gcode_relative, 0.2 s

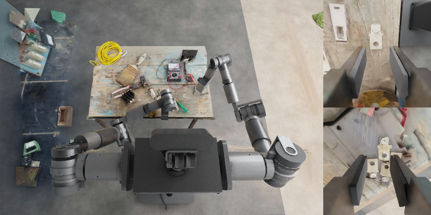R 536 -243 35, -1 -1 -100, 77 -64 0, 22. L 364 20 26, 0 -1 -100, -100 4 0, 22. Camera -43 55 1203, 35 -1 -94, 0 -100 1

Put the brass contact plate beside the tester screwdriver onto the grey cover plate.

T1 G91 G1 X-21.4 Y29.5 Z20.6 A-0.2 B-0.1 C4.5 S20.5
T2 G91 G1 X9.9 Y18.3 Z32.0 A0.6 B0.3 C-0.4 S21.7
